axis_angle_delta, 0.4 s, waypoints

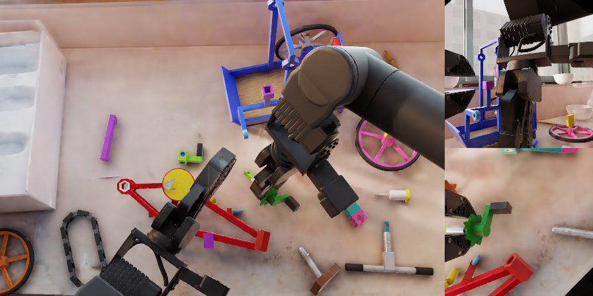R 376 -22 36, -14 20 -97, -57 78 24, 22. L 394 41 170, 82 -57 3, 4 0 -100, 20. Camera 159 0 909, 32 6 -94, 2 -100 -6

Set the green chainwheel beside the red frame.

right position: -0.3 0.2 -0.7; rotation: -0.17 0.97 0.16 0.4; gripper: 0.0
left position: 0.0 0.0 0.0; rotation: 0.98 0.18 0.10 0.1; gripper: 2.2
